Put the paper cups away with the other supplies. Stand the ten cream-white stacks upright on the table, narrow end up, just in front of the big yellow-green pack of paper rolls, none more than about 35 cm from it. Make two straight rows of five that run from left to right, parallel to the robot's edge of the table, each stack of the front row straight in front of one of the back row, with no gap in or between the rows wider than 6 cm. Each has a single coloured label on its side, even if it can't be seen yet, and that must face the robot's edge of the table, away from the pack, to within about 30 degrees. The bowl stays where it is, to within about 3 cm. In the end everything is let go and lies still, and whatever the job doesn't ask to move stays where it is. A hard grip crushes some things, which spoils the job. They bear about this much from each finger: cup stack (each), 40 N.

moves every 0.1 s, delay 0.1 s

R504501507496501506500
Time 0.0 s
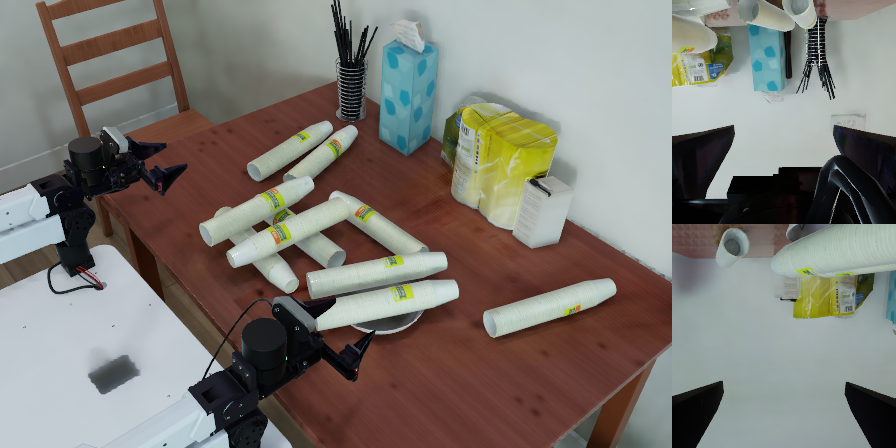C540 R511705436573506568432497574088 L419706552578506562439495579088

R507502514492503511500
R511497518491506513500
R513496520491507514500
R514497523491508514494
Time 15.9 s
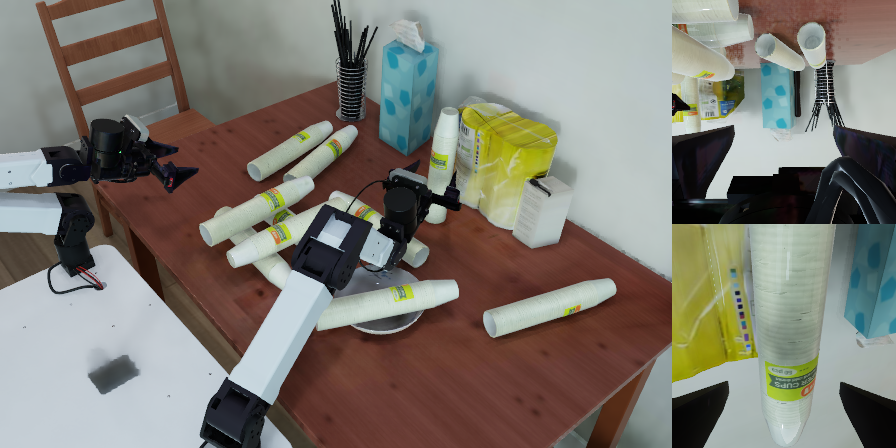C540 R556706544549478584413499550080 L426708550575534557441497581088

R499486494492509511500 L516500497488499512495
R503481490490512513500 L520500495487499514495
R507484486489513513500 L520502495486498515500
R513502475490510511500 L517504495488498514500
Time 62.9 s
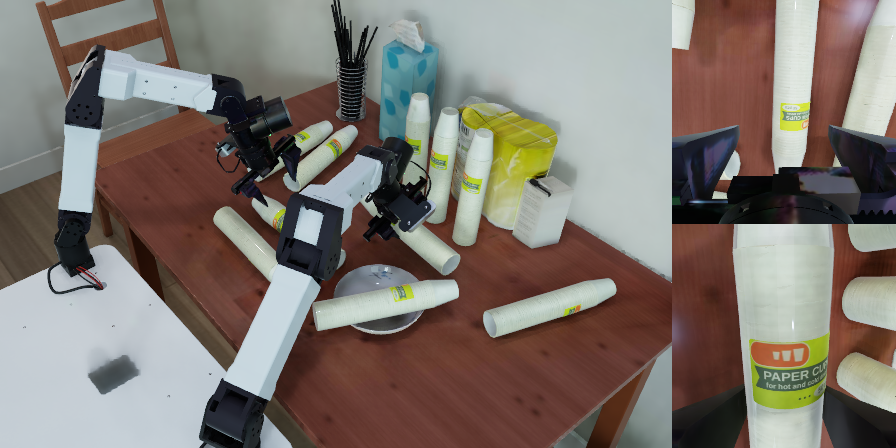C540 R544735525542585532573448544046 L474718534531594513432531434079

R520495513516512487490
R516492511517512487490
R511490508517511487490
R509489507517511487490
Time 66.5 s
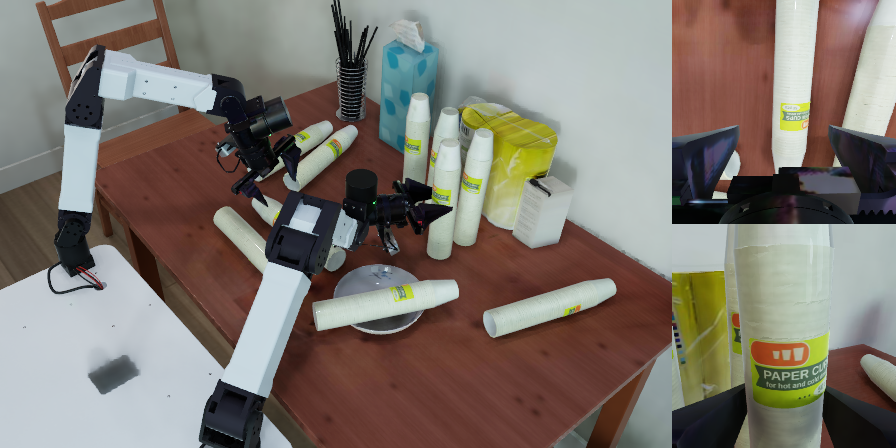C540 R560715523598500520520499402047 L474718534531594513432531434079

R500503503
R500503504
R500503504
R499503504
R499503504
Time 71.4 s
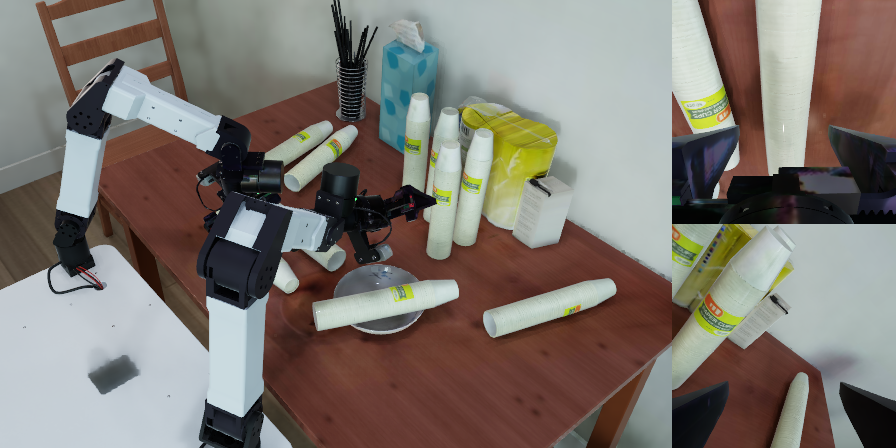C540 R543695490586524545546428448080 L457732521500596530421518441079

R499503476488492496500
R499504470487490495500
R500502474489492496500
R499501474488492495500
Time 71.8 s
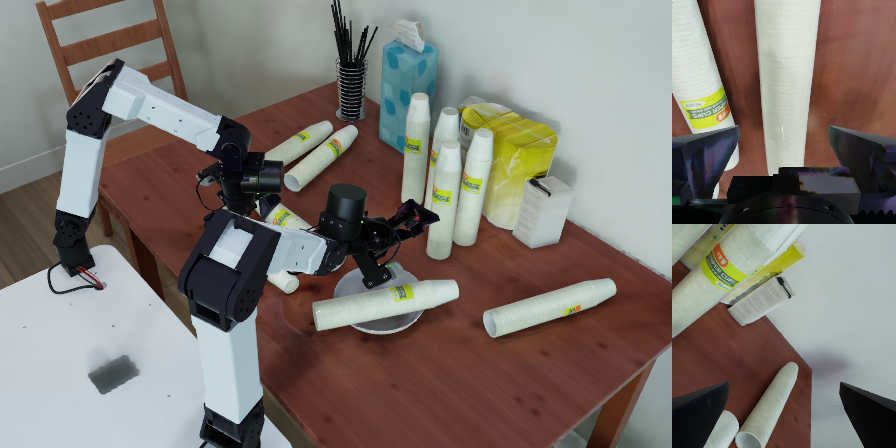C540 R543696479583526549546419465080 L457732521500595530421518441079

R497503470486490495500
R498503476488492496500
R497502475487492496500
R495503470485490495500
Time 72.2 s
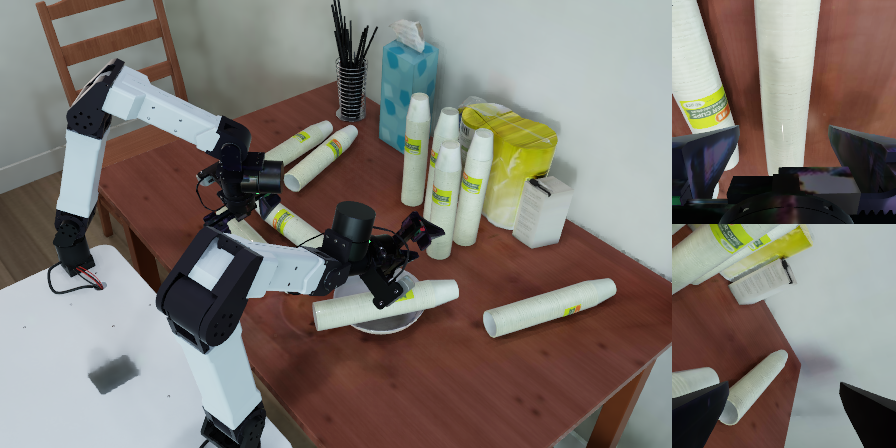C540 R543697470580529553545413480080 L457732521500595530421518441079

R497501477488493496500
R496501477487492497500
R494501470484490496500
R496501476488493497500
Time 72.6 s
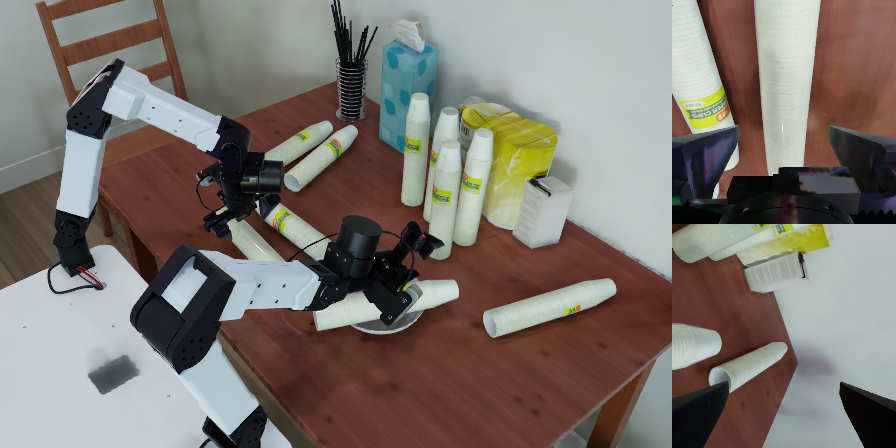C540 R543696457577534554541409500080 L457732521500595530421518441079

R495504480488492498500
R494503478488491497500
R495501476488493496500
R495501487492494498500
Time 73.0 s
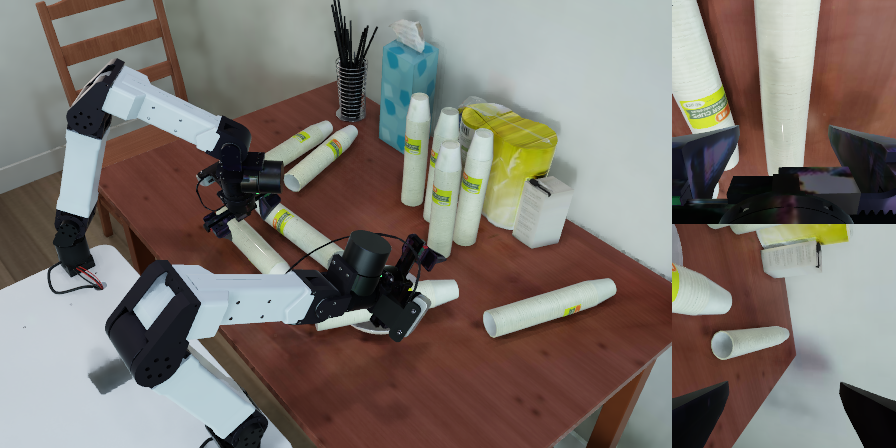C540 R543697448574539554537408515080 L457732521500595530421518441079

R495502489494495499500
R496501488494495498500
R497500488494496497500
R497500491495496498500
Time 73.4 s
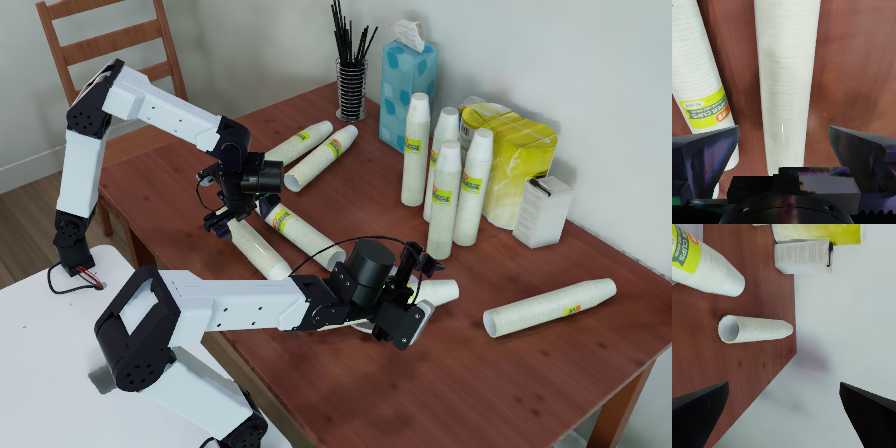C540 R542698444573542555535409523080 L457732521500595530421518441079

R497500492496497498500
R497499493497497498500
R497499493497497498500
R497500493496497499500
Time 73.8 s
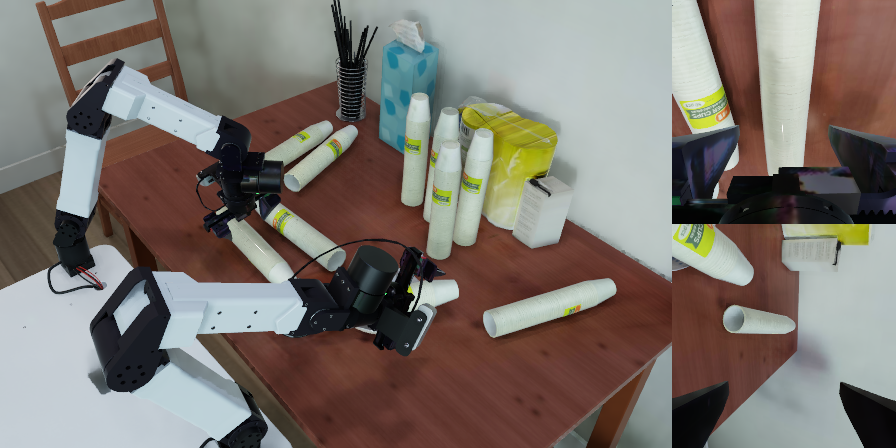C540 R542698441572543555533410527080 L457732521500595530421518441079

R497500495497497499500
R497498497
R498496500
R498496500
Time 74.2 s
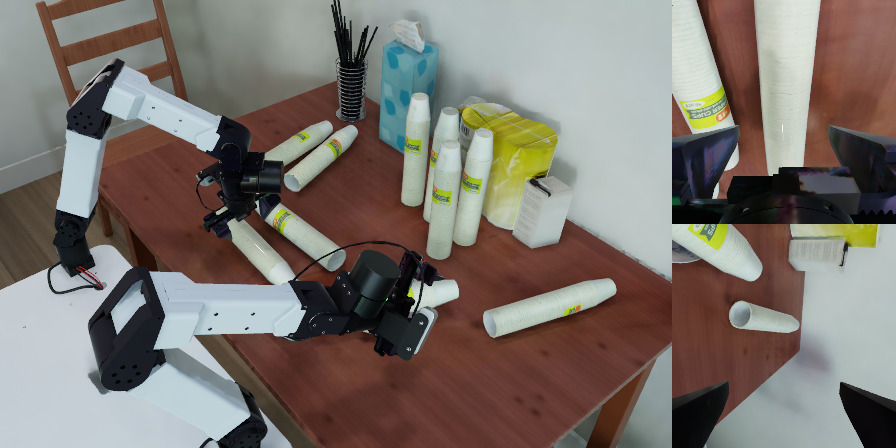C540 R542699440571544555533410530080 L457732521500595530421518441079

R498497500
R498497500
R499497500
hold
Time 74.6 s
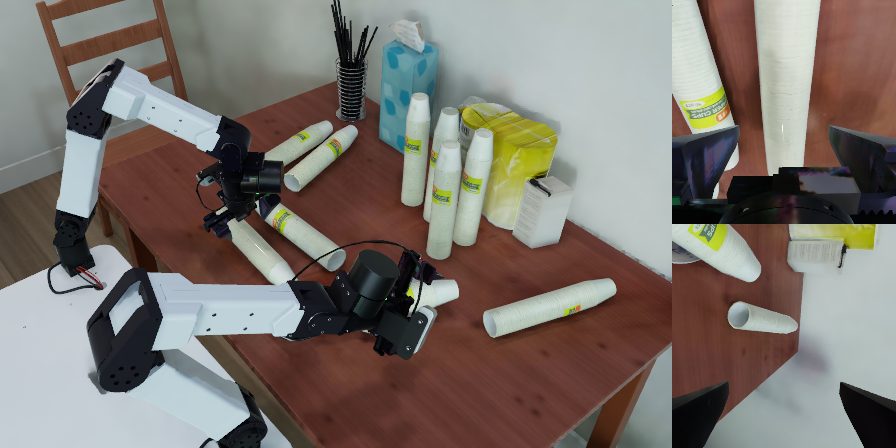C540 R541698440571544555532410530080 L457732521500595530421518441079

hold
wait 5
L501511502
L502520504
L503517504
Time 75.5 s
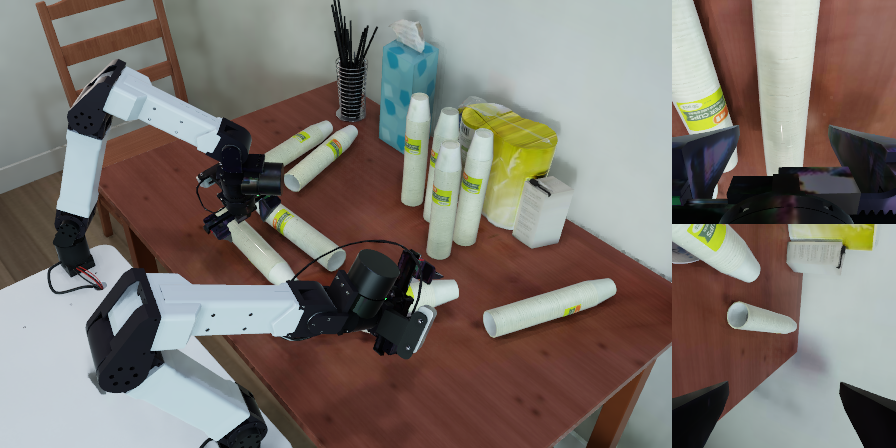C540 R541698440571543555532410530080 L456736522499595530421517441079

L504513504500501499500
L503512503
L503513503
L503511503
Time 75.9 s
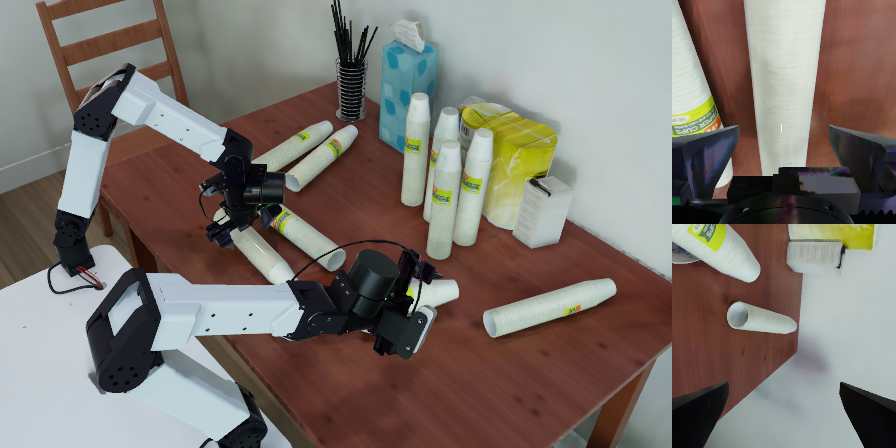C540 R541698440571543555532410530080 L457741523499595530421518441079

L502508503
L502507502500501499500
L502507502
L502508502
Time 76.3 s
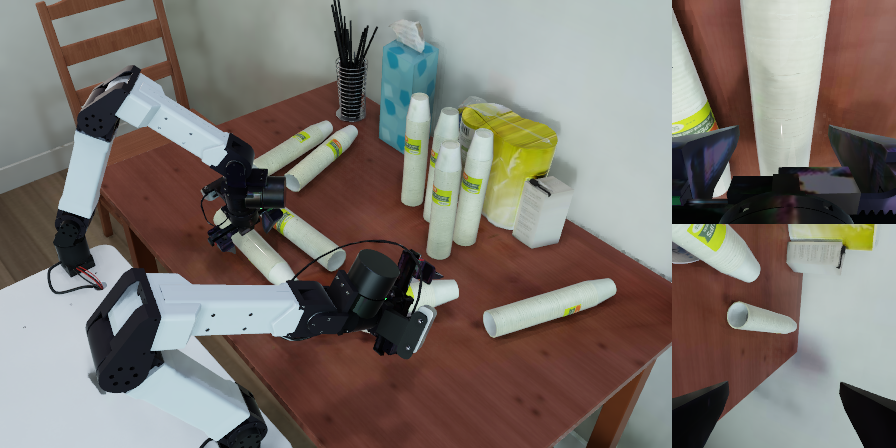C540 R541698440571543555532410530080 L457744523500595530421518442079

L502508503
L502505502
L502502501500501500460
L501501501500501500460
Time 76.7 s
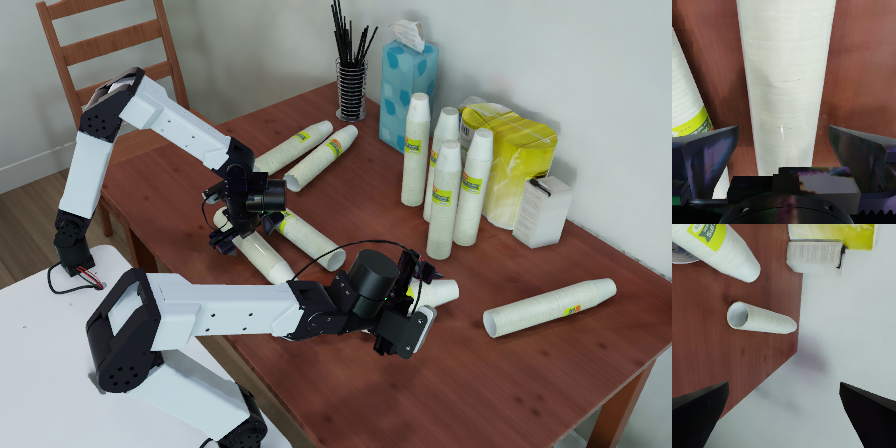C540 R541698440571543555532410530080 L457746524500595530421518442058

L501500501500501500462
L501500501500501499478
L501500500500501499478
L501500500500501500479
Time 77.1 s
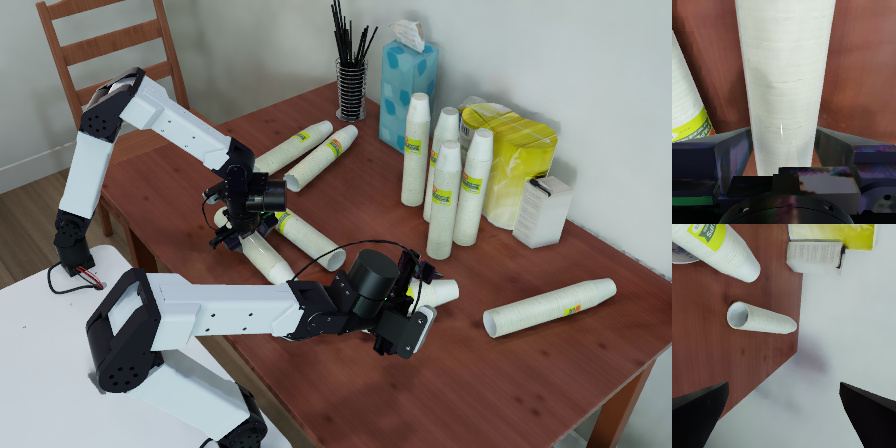C540 R541698440571543555532410530080 L458746524500595530420518442050

hold
hold
hold
hold
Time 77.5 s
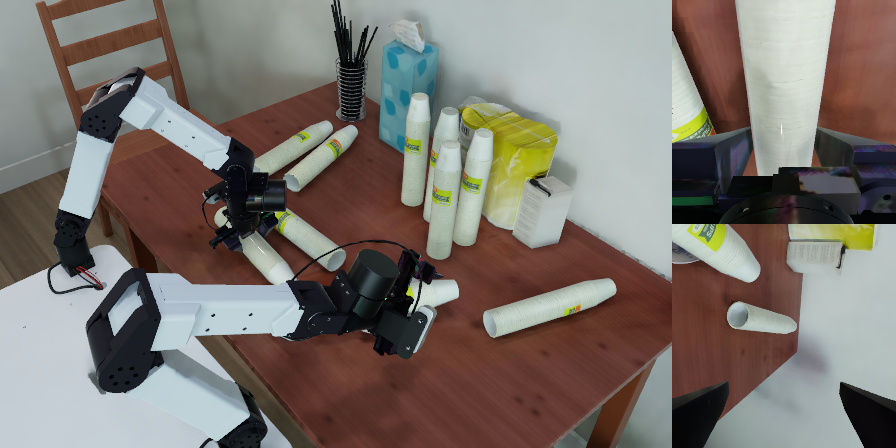C540 R541698440571543555532410530080 L458746524500595530420518443050

L501489500
L501479500
L503466498497502498490
L506457497495505497490
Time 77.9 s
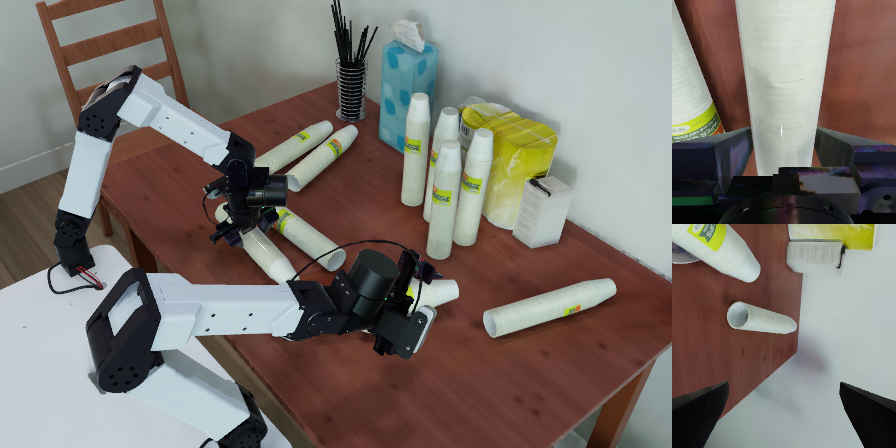C540 R541698440571543555532410530080 L459739524501596529420518444050

L511461494491510495490
L514469492489514494490
L517475491488517493490
L519476491488518491490
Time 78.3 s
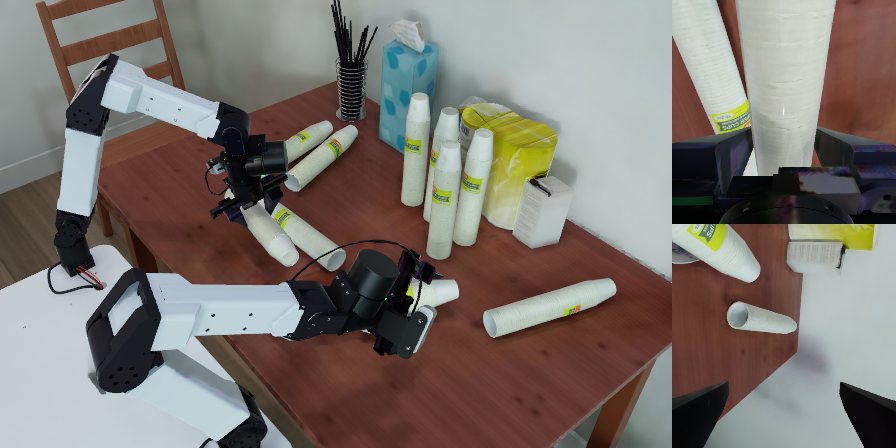C540 R541698440571543555532410530080 L464727522512598516413518454050

L520477492489518490490
L521477492489518489490
L521476492489517488490
L520475492489517488490
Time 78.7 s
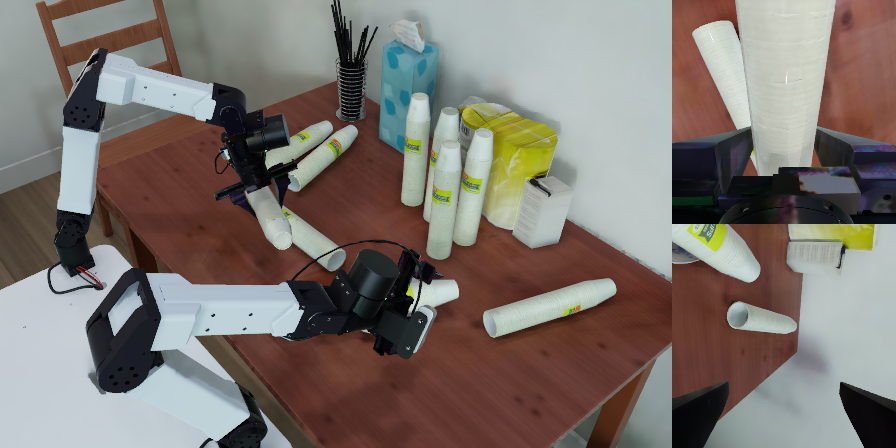C540 R541698440571543555532410530080 L470719520524597498407523470050

L520474492489518487490
L519475492489518487490
L518476492488517488490
L517477492487517489490
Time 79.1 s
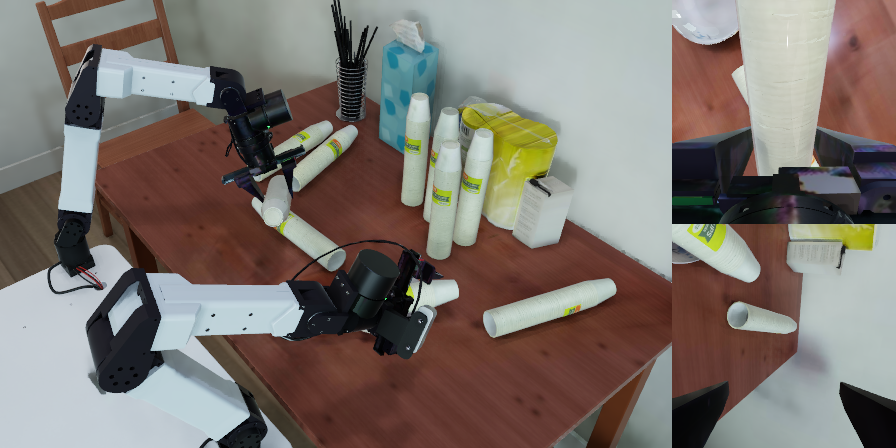C540 R541698440571543555532410530080 L478710519536590477407534488050

L516477491487517489490
L515477490487517488490
L515477489487518487490
L515477489487518487490
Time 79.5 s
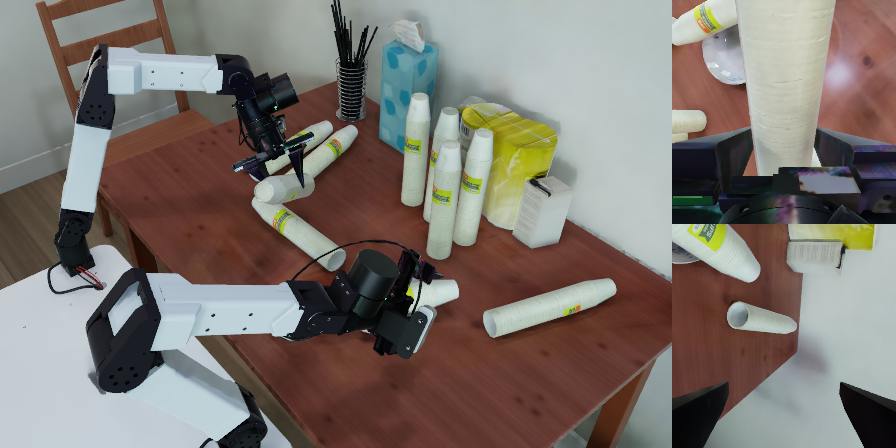C540 R541698440571543555532410530080 L483703517541580456411545500050

L510484491491511491490
L504491493495505495490
L502494496498502497490
L502495497498502498490
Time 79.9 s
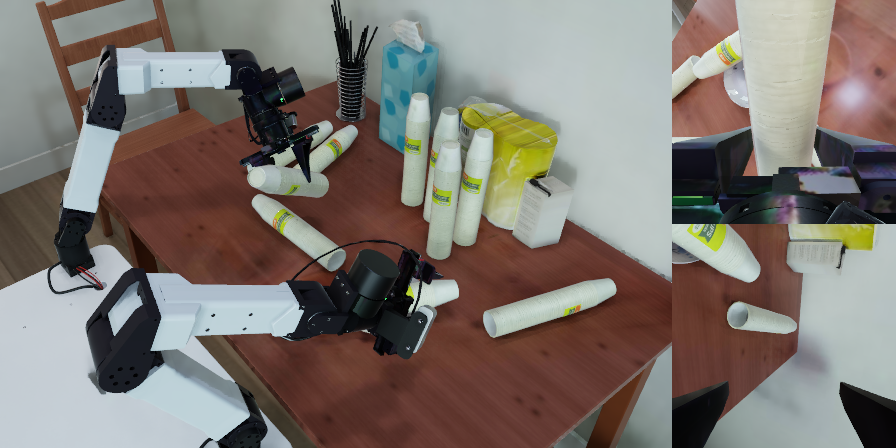C540 R541698440571543555532410530080 L484701516541576450413549504050

L502495497498501498490
L503495497498501498490
L502496497
L502497498
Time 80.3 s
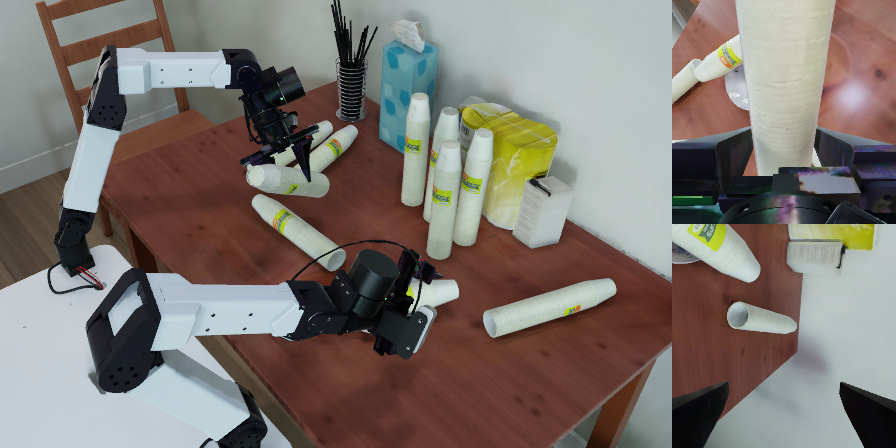C540 R541698440571543555532410530080 L485700515541575449414550504049

L501499499
hold
hold
hold
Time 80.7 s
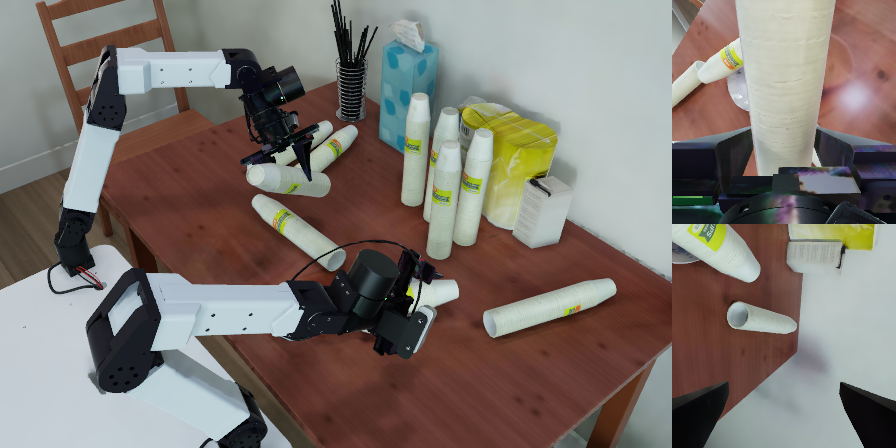C540 R540698441571543556531410531080 L485700515541575448413550503049

R488497508498500494500 L500498487494497505490
R475493515496500488500 L499497475489495511490
R483495509497501490500 L498498480491496509490
R485495508496501489500 L497500481491495511490
R478494513494500485500 L498499478490493513490
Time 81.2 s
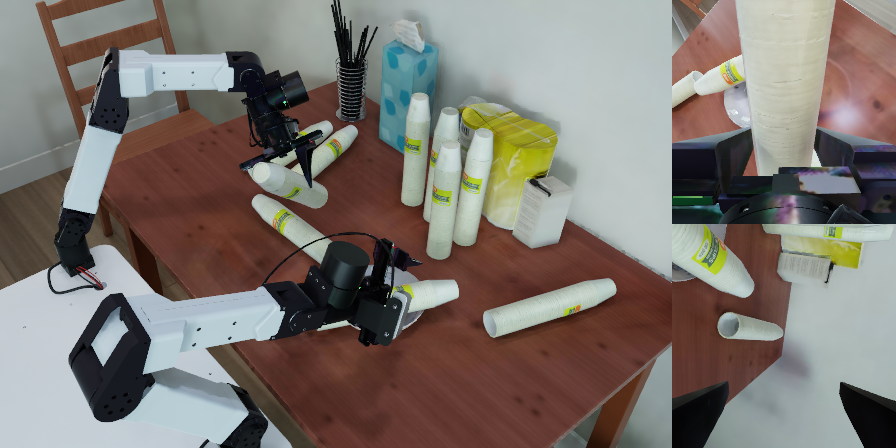C540 R533696445575536556519408534080 L485699508537573443409542494049

R482494510496500488500 L497499480491495511490
R483493508496501487506 L496498479490495512490
R476491512494499485506 L497498477488494514490
R484493509495499489500 L497499481491496511490
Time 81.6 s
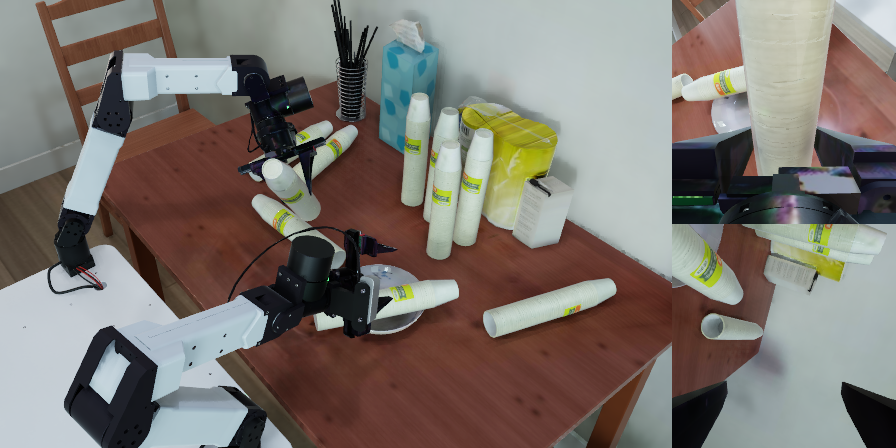C540 R523693451578526557501409541085 L485697499531570436405527484049

R484493505496500488500 L497498479490495512490
R475493507495499484500 L498497476489494514490
R469491505494497481500 L498497469486494517490
R470489500495498480500 L497496468485493518490
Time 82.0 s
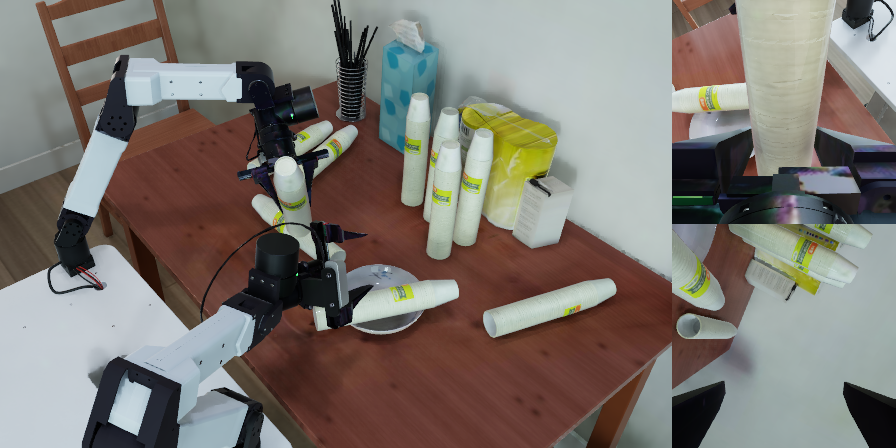C540 R512690455579512560479414546085 L485696488524564427404507475049

R470490496495497481500 L498495470486493519490
R470491493495497481500 L499494470486494519490
R472492494493496481500 L498498482491496513490
R473492495492496482500 L497500493496497507490
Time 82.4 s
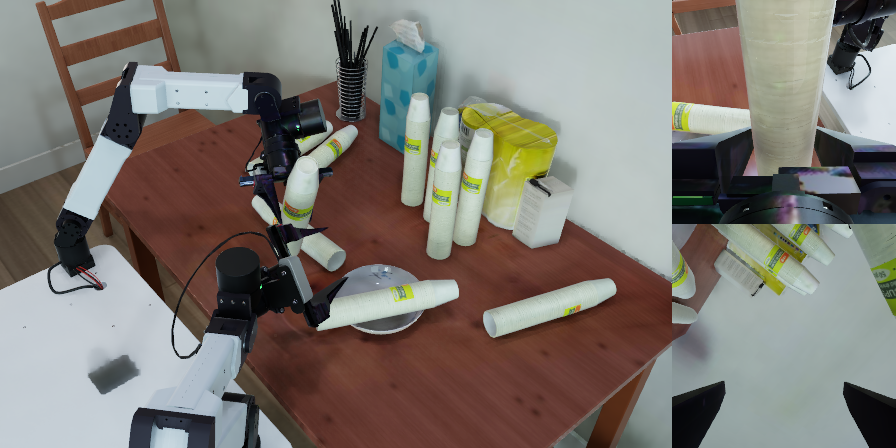C540 R499686454575497566455425548085 L485694479518557420406488470049

R475490500491494483500 L498501500498498503490
R476489504490493483500
R476488509489493484500
R477487511489493485500 L498499501
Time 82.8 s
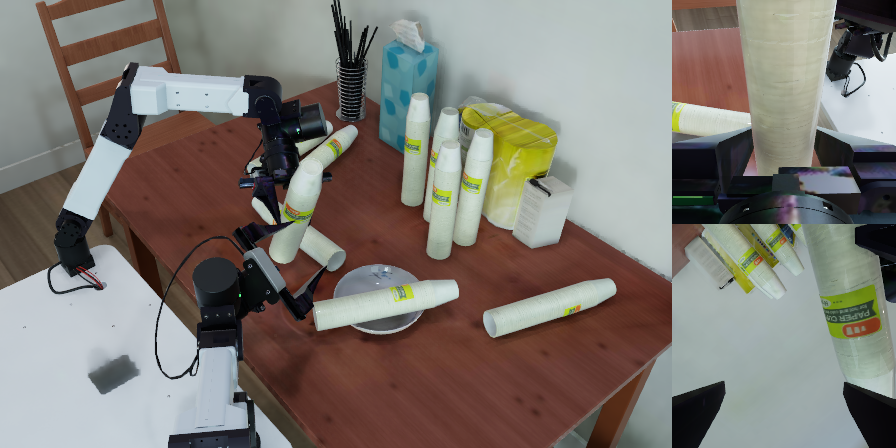C540 R490682456568491573438439550085 L485694479519557420406486469049

R486491508493496490500
R490492508494496492500
R490492510494496492500
R489493511495495492500
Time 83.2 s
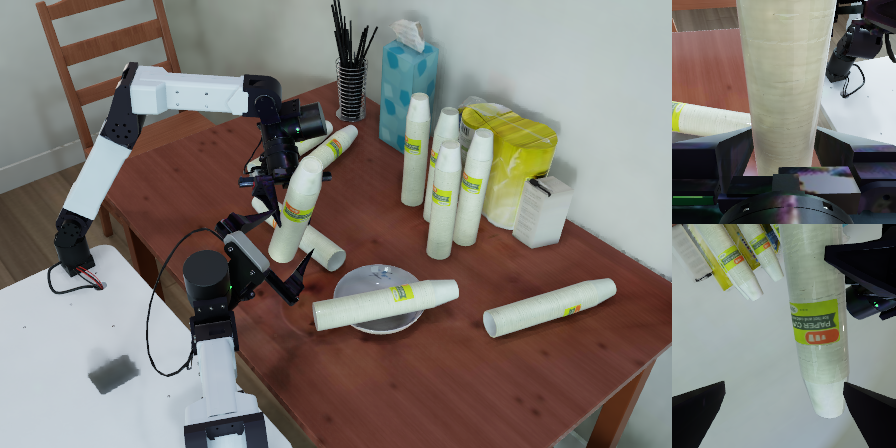C540 R486677459563489577429452551085 L485694479518556419406486468049

R489495510495495494500
R492496507497497496500
R496498507498498497500
R498499507498498498500
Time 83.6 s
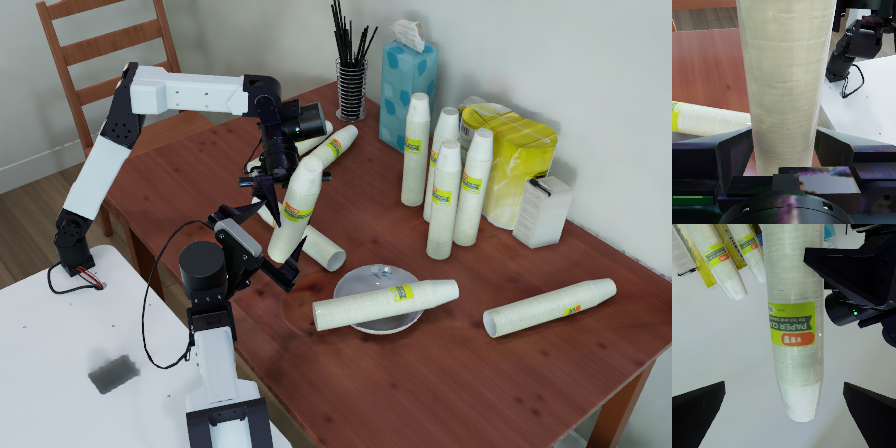C540 R483676462559489580424459550085 L484694479518556419406485468049

R499497508499498498500
R498498508499498498500
R498498508499498498500
R499497506
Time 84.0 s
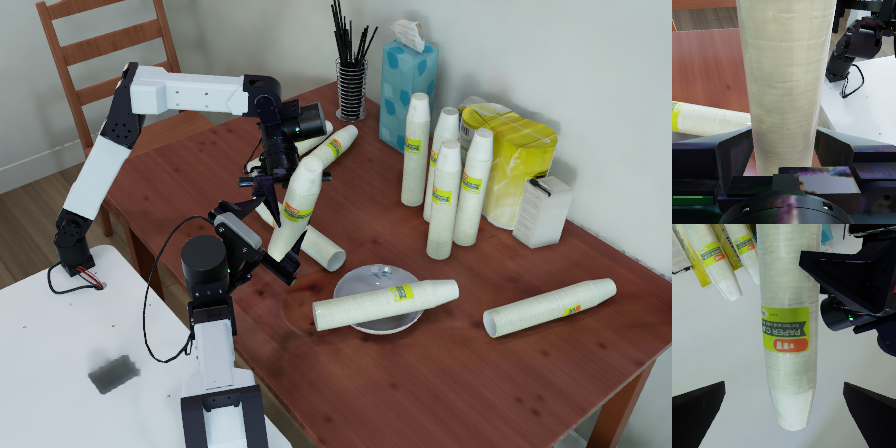C540 R483675465558489581423461550085 L484694479518556419406485468049

R499499503
hold
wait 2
R505499511499499500500
R511498519
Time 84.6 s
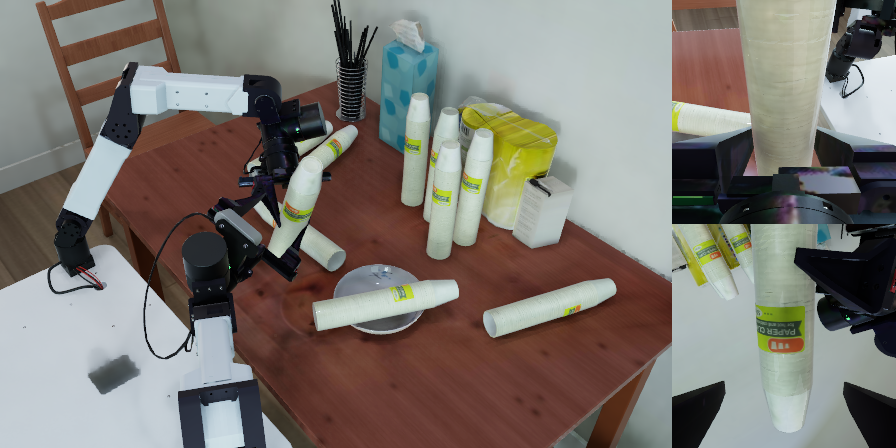C540 R484674467557489581422462550085 L484694479518556419406485468049

R508498516500498500500
R506498513
R507497513
R507497512
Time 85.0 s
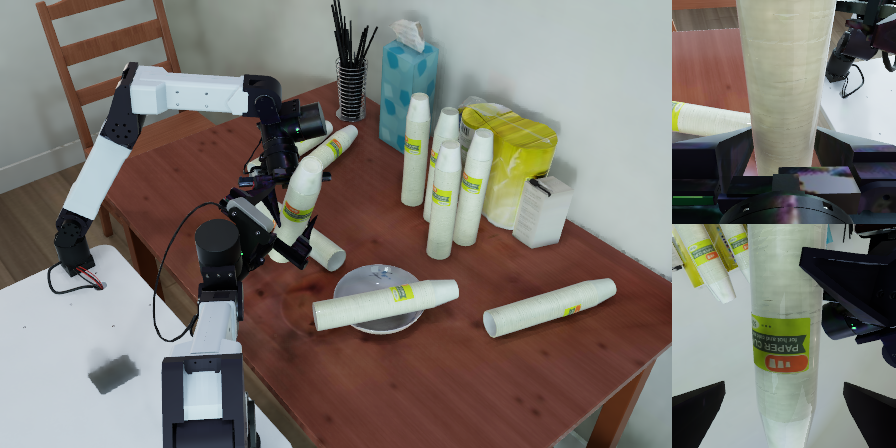C540 R488674473557490582421464550085 L484694479518556419406485468049

R505498510
R503499507
R503498506
R504498506501499500500
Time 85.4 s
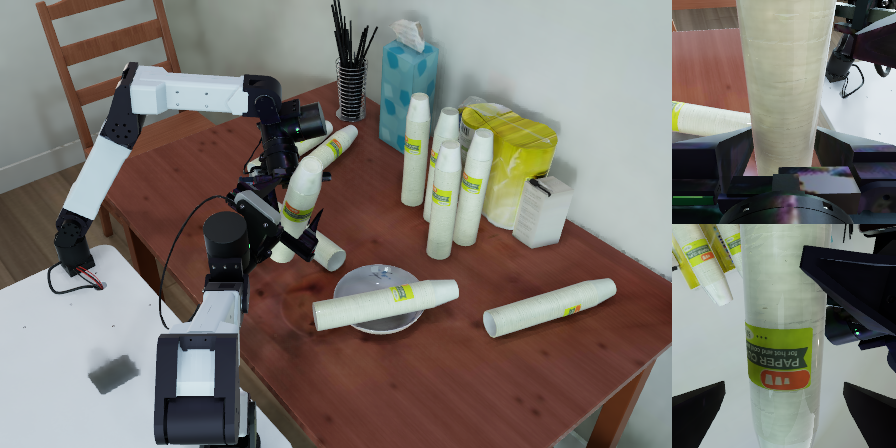C540 R490674476557489582421463550085 L484694479518556419406485468049

R504498506
R503498507
R502498505
R501499503501500500460
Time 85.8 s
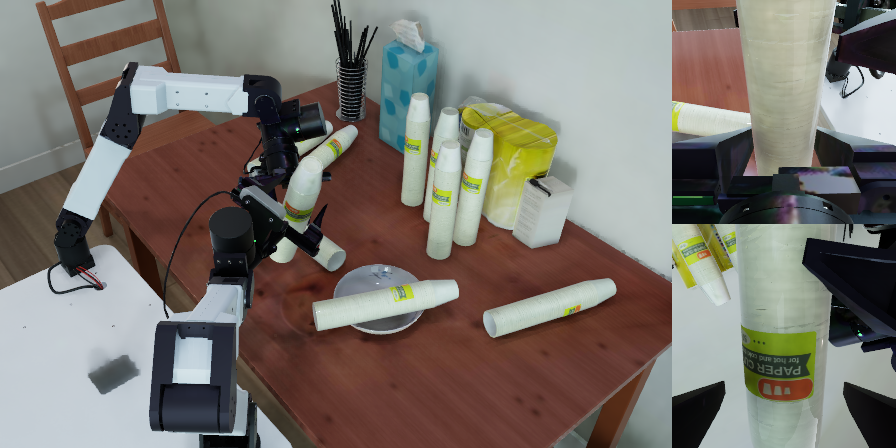C540 R491673478556489582421464549085 L484694479518556419406485468049

R500499501501500500460
R500499500501500500460
R500500500500500501476
R500500500500500501481
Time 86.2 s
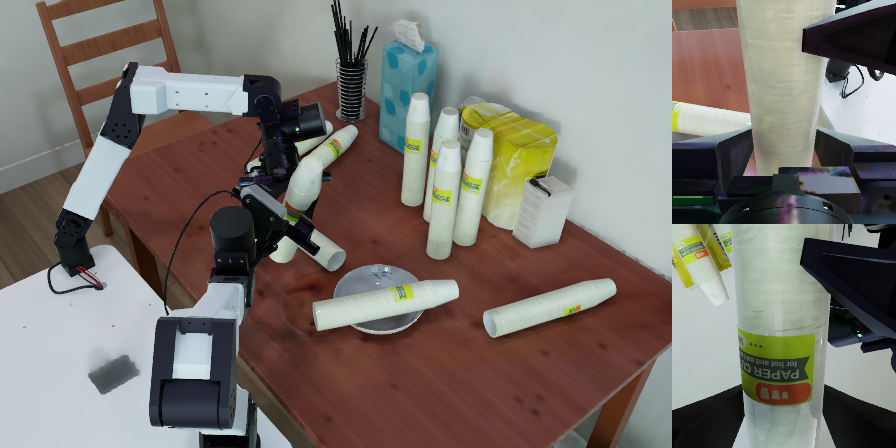C540 R491673478556489582421463549047 L484694479518556419406485468049

R500500500500500500482
R500500500500500500483
R500500500500500500483
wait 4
L500501500501500500531
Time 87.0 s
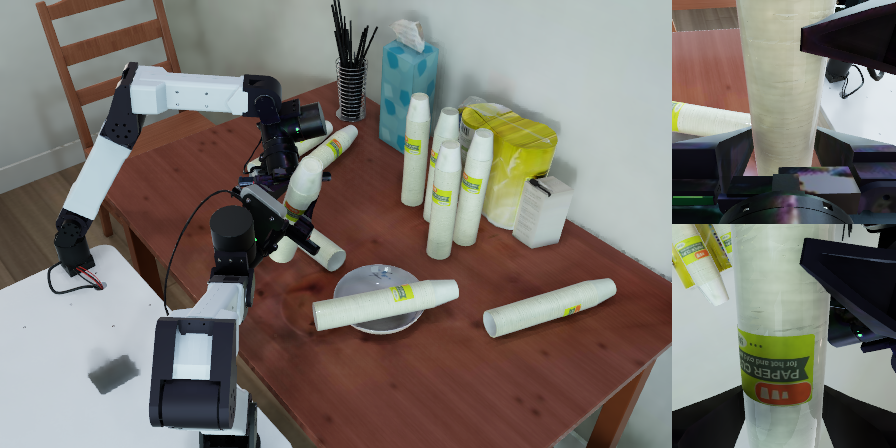C540 R491673478556489582421463549046 L484694479518556419406485468049

L500501500501500500531
L500501500501500500523
L501501500501500500505
hold
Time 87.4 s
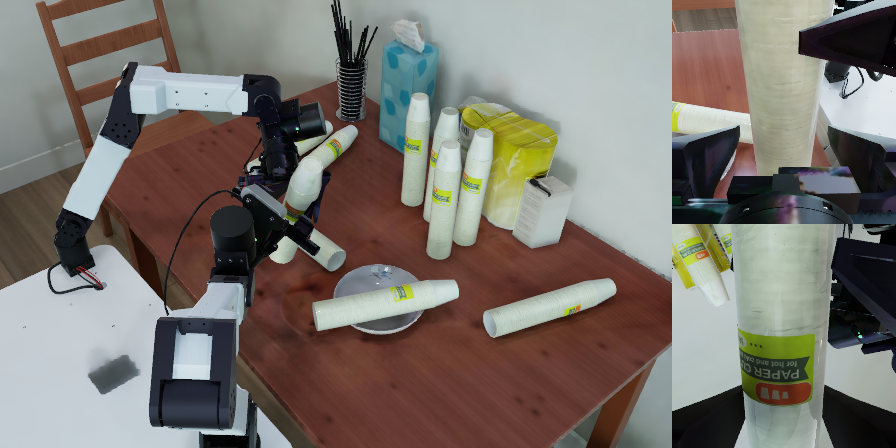C540 R491673478556489582421464549046 L484694479518556419406486468078

hold
L500502500
L500502501
hold
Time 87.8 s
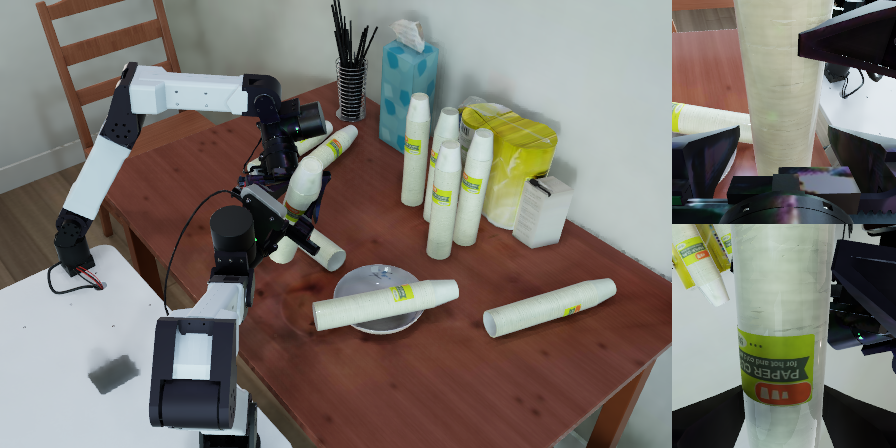C540 R491673478556489582421464549047 L484694479518557420406486468078

hold
hold
L499495508
L498489516
L495483525501500499500
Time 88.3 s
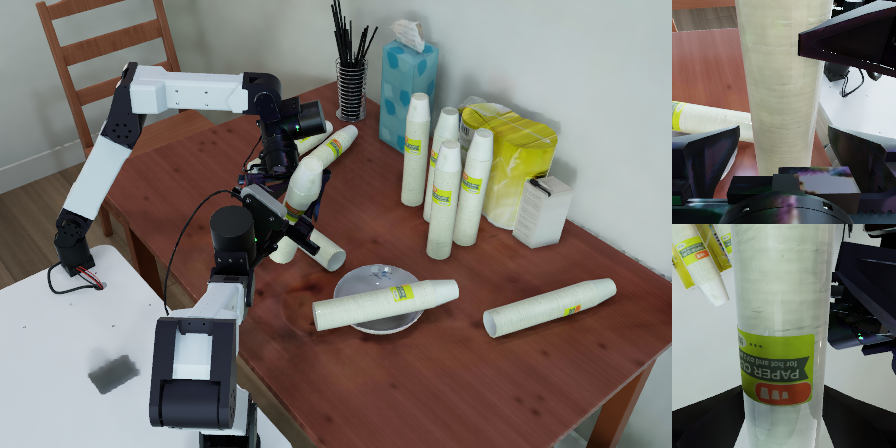C540 R491673478556489582421463549047 L484692482519557420406487468078

L492481529501500498500
L492485522
L492490524503500495500
L490492530506499491500
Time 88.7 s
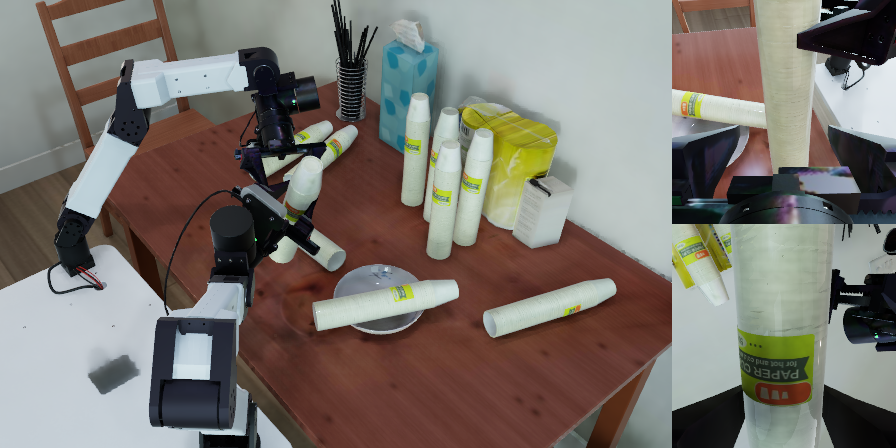C540 R491673478556489582421463549047 L482686493523559422406492467078

L491492531508499490500
R509501512498504500490 L492495530510499488500
R518503523496508500490 L490501529512499487500
R517502519497508500490 L493500523510499488500
